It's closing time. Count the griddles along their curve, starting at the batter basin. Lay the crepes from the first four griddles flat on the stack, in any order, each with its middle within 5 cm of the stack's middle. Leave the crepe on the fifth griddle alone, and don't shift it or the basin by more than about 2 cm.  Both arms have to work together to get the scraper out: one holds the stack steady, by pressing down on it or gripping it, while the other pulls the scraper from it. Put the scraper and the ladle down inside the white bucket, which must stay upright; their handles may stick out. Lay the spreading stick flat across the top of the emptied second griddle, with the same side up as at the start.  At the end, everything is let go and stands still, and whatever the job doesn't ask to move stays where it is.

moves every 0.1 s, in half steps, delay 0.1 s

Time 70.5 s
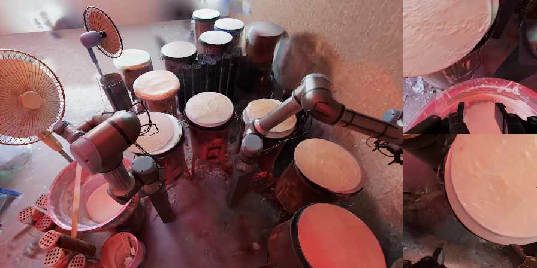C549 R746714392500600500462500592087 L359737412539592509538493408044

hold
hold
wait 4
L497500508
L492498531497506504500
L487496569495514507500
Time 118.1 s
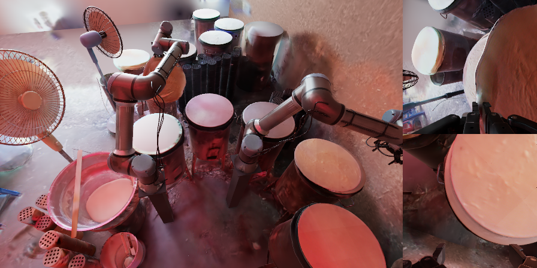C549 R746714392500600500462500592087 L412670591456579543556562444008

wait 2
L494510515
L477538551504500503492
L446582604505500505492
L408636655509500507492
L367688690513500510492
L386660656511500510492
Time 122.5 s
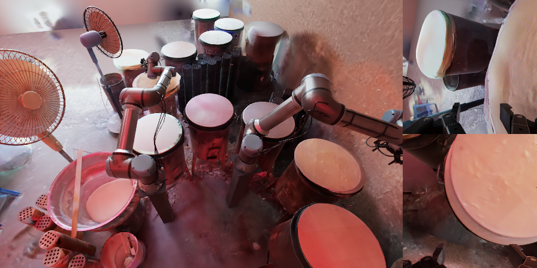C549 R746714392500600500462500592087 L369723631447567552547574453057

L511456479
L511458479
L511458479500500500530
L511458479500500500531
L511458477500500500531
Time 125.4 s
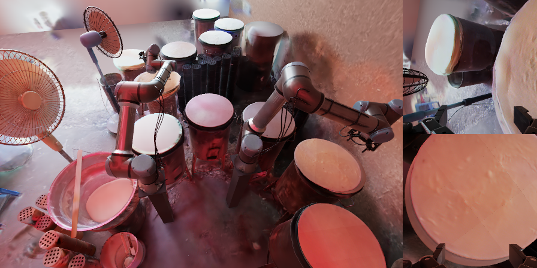C549 R718718416500600500451500587087 L373706623447567552547575453087

R275562629500476500500
R317552600500480500500
R309560595500480500500
R313566584500480500500
R314570578500480500500
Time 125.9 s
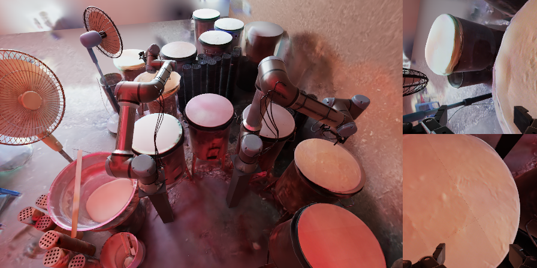C549 R692725431500600500442500582087 L373706623447567552547575453087

R330566566500482500500
R366554548500486500500
R411536530500492500500
R447522517
R473510508
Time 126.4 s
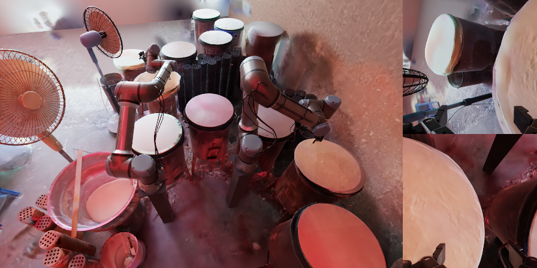C549 R669734440500600500436500577087 L373706623447567552547575453087

R487504504
R494502501
hold
hold
hold
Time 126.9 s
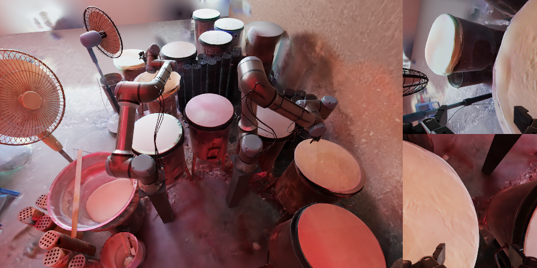C549 R667735441500600500435500576087 L373706623447567552547575453087

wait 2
R502512500
R502524500
R502536500
R502544500
R502542498
R502544498
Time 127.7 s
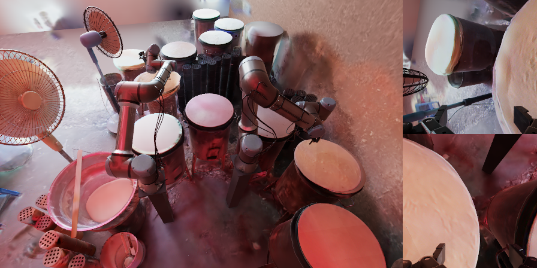C549 R667738441500600500435500576087 L373706623447567552547575453087

R500544498
R500546498
R500544498
R502542498
R502536498
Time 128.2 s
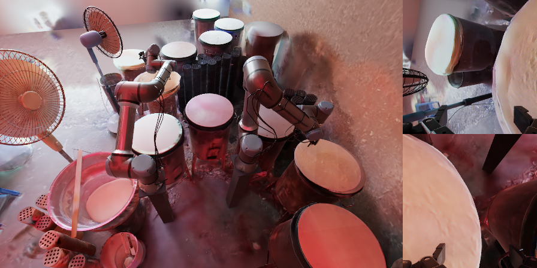C549 R667744441500600500435500576087 L373706623447567552547575453087

R502526498500498500460
R500516498500498500460
R500510498500500500460
R500504498
R500504500500500500460
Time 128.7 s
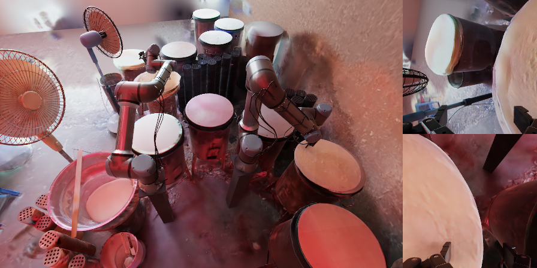C549 R667748441500600500435500576065 L373706623447567552547575453087

R500502500500500500460
R500502500500500500460
R500502500500500500460
R500500500500500500463
R500500500500500500478
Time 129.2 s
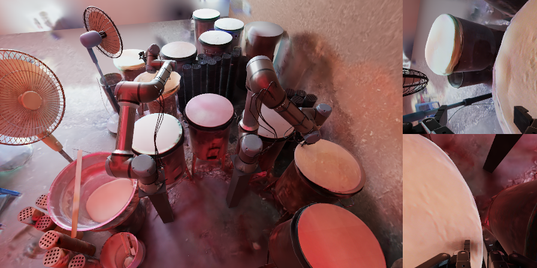C549 R667748441500600500435500576010 L373706623447567552547575453087

R500500500500500500490
R500500500500500500491
R500500500500500500491
R500500500500500500491
hold
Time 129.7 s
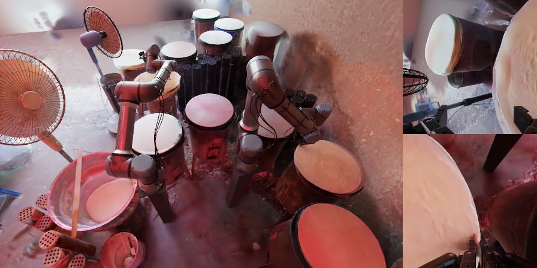C549 R667748441500600500435500576008 L373706623447567552547575453087

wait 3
R500488500
R500476500
R500464500
R500454500
R500450500
R500450500
R502462500
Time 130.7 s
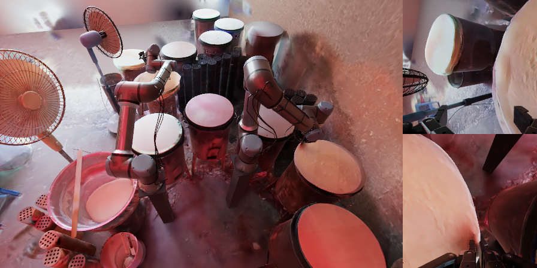C549 R667744441500600500435500576008 L373706623447567552547575453087

R502474498
R502484498
R502490500
R500494500
R500496500
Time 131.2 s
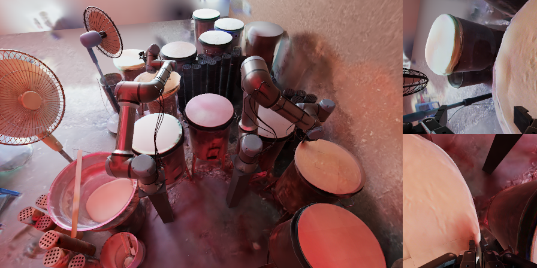C549 R667740441500600500435500576008 L373706623447567552547575453087

hold
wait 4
R501498506
R499492522500498500491
R497484550500494500491
R490472585500490500491
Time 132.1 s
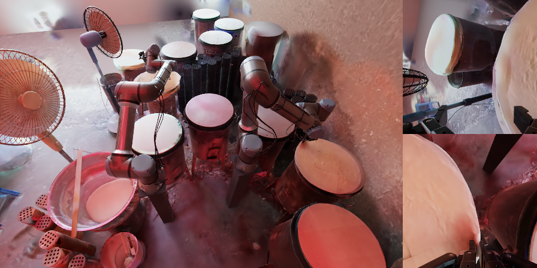C549 R667739442500600500435500576008 L373706623447567552547575453087

R484460621500486500491
R469450657500482502491
R450438689500478502491
R426426718500474502491
R397416740500472500491
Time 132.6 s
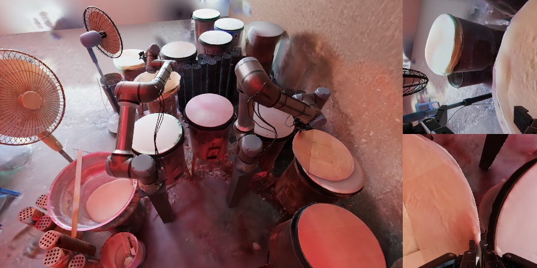C549 R663731464500600500428500570008 L373706623447567552547575453087

R412434688500478500491
R385428696500476500491
R352420702500474500491
R375436661500480500491
R337424674500476500491
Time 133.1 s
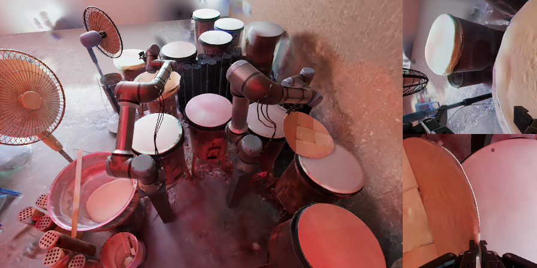C549 R647720495500600500420500559008 L373706623447567552547575453087

R300416677500474502491
R332432639500478502491
R293422643500476502491
R258414635500474500491
R300432604500480500491
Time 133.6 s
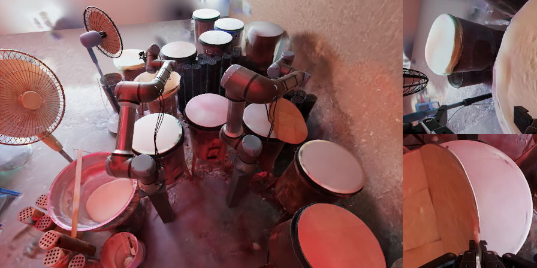C549 R623709516500600500413500550008 L373706623447567552547575453087

R267422596500476500491
R243418578500474500491
R291434556500480500491
R266428543500478500491
R254426525500478500491
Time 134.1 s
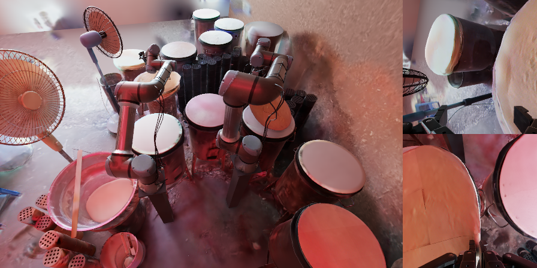C549 R585696531500600501407500538008 L373706623447567552547575453087

R304442516500482500491
R292438502498482500491
R294440488498482500491
R293438476498482500491
R307442468500482500491
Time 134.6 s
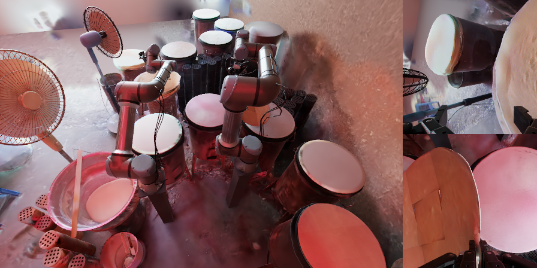C549 R556687533500600500404500529008 L373706623447567552547575453087

R337452466500486500491
R379464471500488500491
R422478479500494500491
R455488488
R476496495
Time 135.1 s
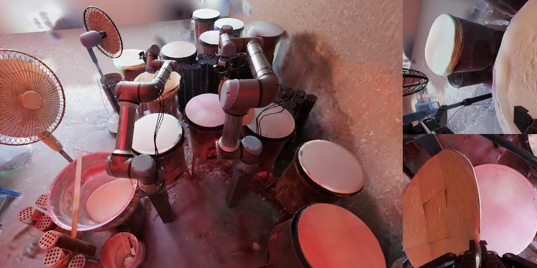C549 R533680528500600501402500522008 L373706623447567552547575453087

R488500498
R494502499
hold
hold
hold
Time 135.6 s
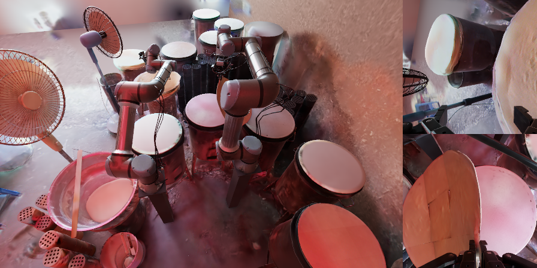C549 R531680528500600500402500522008 L373706623447567552547575453087

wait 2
R488514511
R450550538
R392604568
R324668591
R342648577
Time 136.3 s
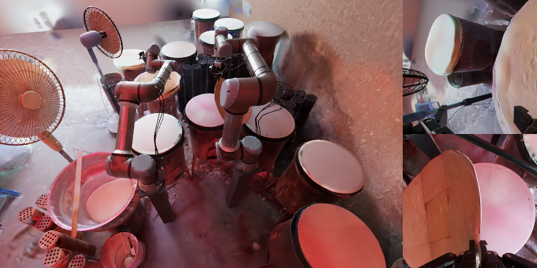C549 R524688534500600500403500522008 L373706623447567552547575453087

R299694572
R344648547
R307688536
R352644520
R324676506
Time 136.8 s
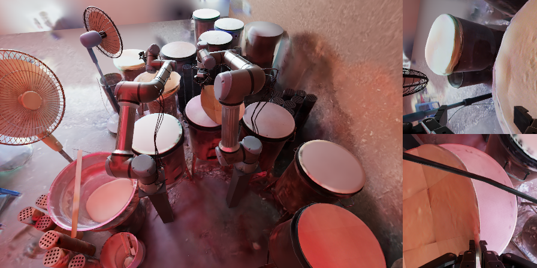C549 R497714543500600500402500522008 L373706623447567552547575453087

R321682492
R358646489
R383622486
R425578488
R455546492
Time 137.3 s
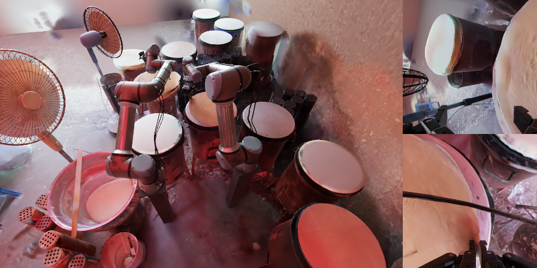C549 R475736542500600500402500522008 L373706623447567552547575453087

R474524497
R488512498
R494504501
hold
R504496503
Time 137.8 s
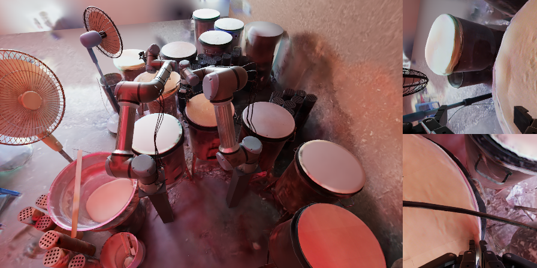C549 R472739541500600500402500522008 L373706623447567552547575453087

R506494501
R506496501
R506496501
R504496501
R502496498
hold
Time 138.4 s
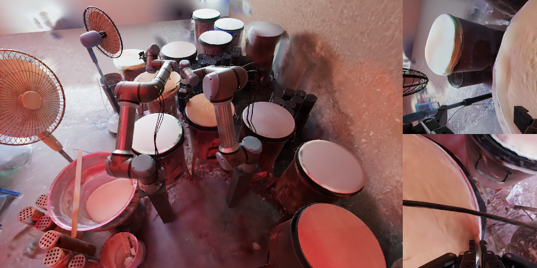C549 R472739541500600500402500522008 L373706623447567552547575453087

hold
hold
hold
R498502500500500500517
R498502500500500500517
R500502500500500500517
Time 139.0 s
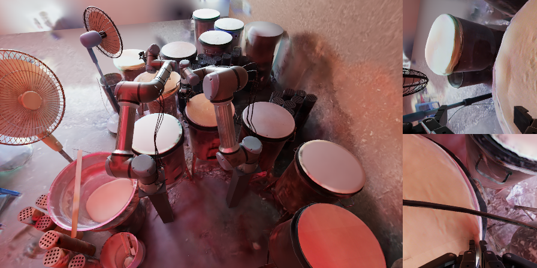C549 R472739541500600500402500522008 L373706623447567552547575453087

R500502500500500500517
R500502500500500500510
hold
hold
hold
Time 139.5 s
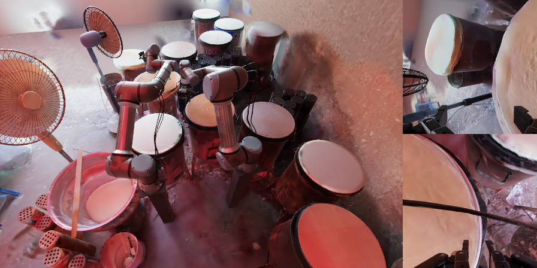C549 R472739541500600500402500522026 L373706623447567552547575453087

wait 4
R500488500500500500540
R500476500500500500540
R500464500500500500540
R500452502500500500540
R500446502500500500540
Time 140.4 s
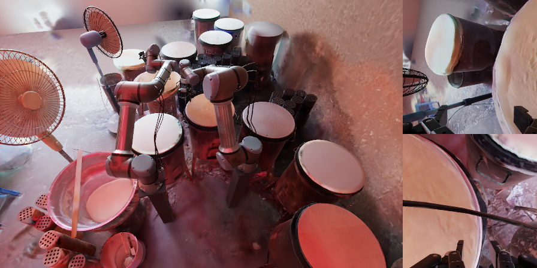C549 R472738541500600500402500522047 L373706623447567552547575453087

R500444502500500500532
R500444502500500500521
R500446502500500502521
R500458502502500502510
R500470502
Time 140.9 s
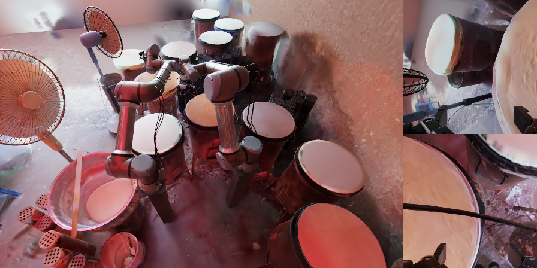C549 R472730541500600500402501522087 L373706623447567552547575453087

R500480502
R500486502
R500490502
R500492500
R500494500
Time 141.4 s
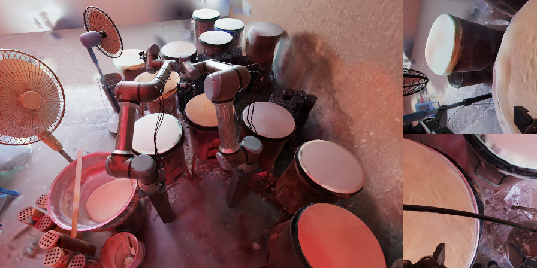C549 R472728541500600500402500522087 L373706623447567552547575453087

hold
hold
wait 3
R511502508
R545498526498504498500
R599492556498508498500
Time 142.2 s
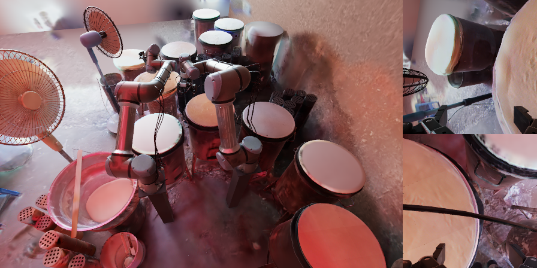C549 R473727542499600500402499522087 L373706623447567552547575453087

R666484585498514500500
R736476609500520500500
R702480588500518500500
R752476591500522500500
R691482562500516500500
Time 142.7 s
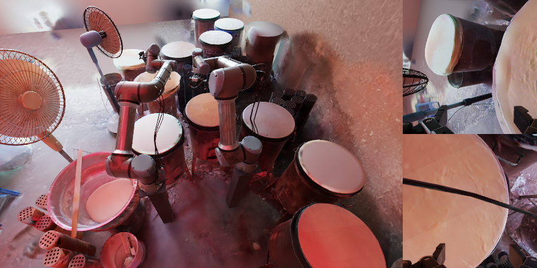C549 R500724555500600500405500530087 L373706623447567552547575453087

R752476564500520500500
R696482545500516500500
R765478540500522500500
R706482526500516500500
R776478515500522500500
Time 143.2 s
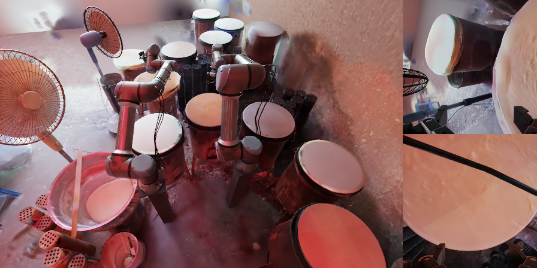C549 R534721564500600500408500539087 L373706623447567552547575453087

R715482507500518500500
R778478489500524500500
R714482487500518500500
R771478464500524500500
R706484467500518500500
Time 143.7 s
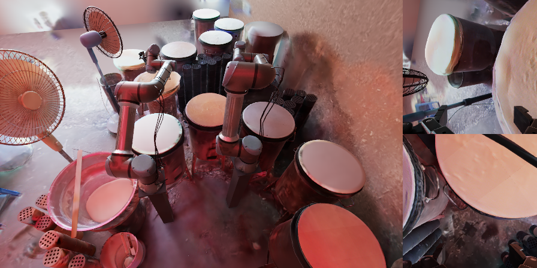C549 R567718564500600500412500548087 L373706623447567552547575453087

R754480442500522500500
R782478413498526500500
R731482422498520500500
R743480402498522500500
R733480388500522500500
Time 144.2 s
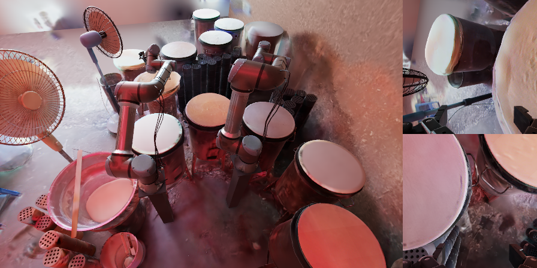C549 R605715556500600500418500558087 L373706623447567552547575453087

R680484407500518500500
R669486402500518500500
R642488408500516500500
R613492425500512500500
R578494446500508500500
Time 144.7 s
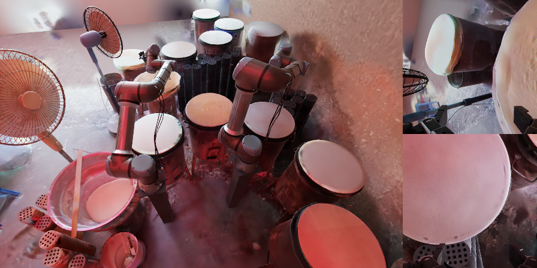C549 R636712540500600500425500566087 L373706623447567552547575453087

R547498466
R523500481
R510500489
R505500495
hold
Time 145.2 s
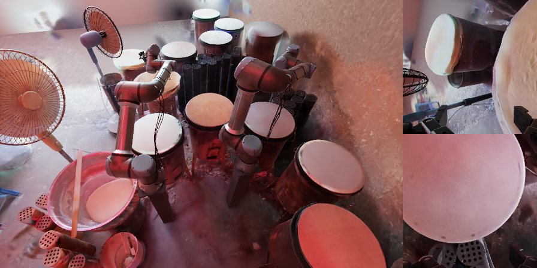C549 R641711536500600500426500568087 L373706623447567552547575453087

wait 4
L520506499499500496500
L576522490494504485500
L659546473488506470500
L752570441480508453500
L721558445481506459500
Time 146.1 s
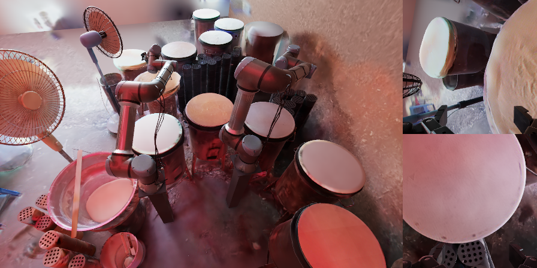C549 R642711536500600500426500568087 L382709622451571551551571451087

L781572405473504448500
L713552420479502461500
L768566373468500451500
L706548395475498464500
L758560339462494456500
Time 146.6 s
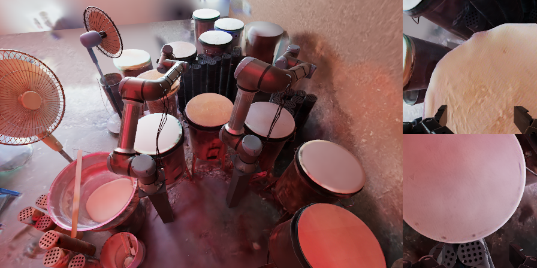C549 R641711536500600500426500568087 L419719610471586543564550442087

L697544369470494468500
L735550316457490462500
L677534355468492471500
L701536309458486468500
L647524350467488477500
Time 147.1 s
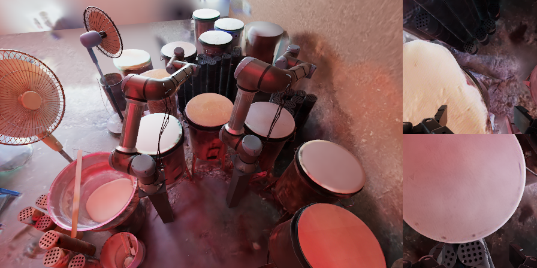C549 R641711536500600500426500568087 L455728585489597523574524437087

L660524320461486477500
L648520316460484480500
L625516337464486483500
L589508379473490488500
L555504425485494494500
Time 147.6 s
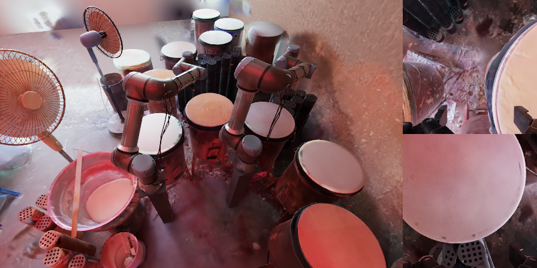C549 R641711536500600500426500568087 L477731560498600504580503440087

L528500457492496497500
L515498480
L508498489
L503496494
L503496496
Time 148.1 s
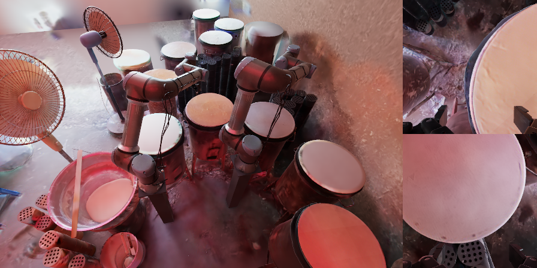C549 R641711536500600500426500568087 L480732555500600500581500442087

hold
hold
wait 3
L498514502
L498526502
L498538502
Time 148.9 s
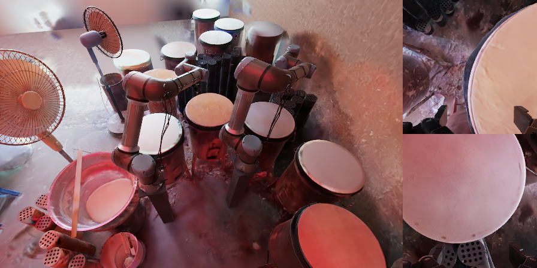C549 R641711536500600500426500568087 L480731555500600500581500442087

L498546502
L498548502
L498548502
L498550502
L498550502
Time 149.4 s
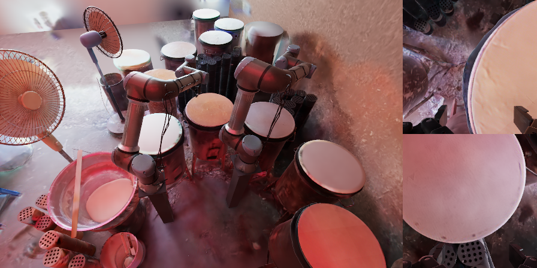C549 R641711536500600500426500568087 L480737555500600500581500442087

L498548500
L498546500
L498540500
L498530500500500500460
L498522502500500500460
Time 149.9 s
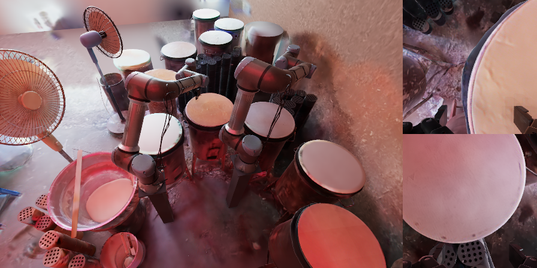C549 R641711536500600500426500568087 L480743555500600500581500442087

L498514502498500500460
L500510502
L498508500498500500460
L500506502500500500460
L500504500500500500460
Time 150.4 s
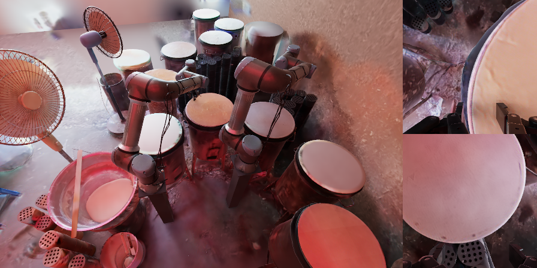C549 R641711536500600500426500568087 L480745555500600500581500442047

L500502502500500500460
L500502500500500500466
L500500500500500500481
L500500500500500500490
L500498500500500500492
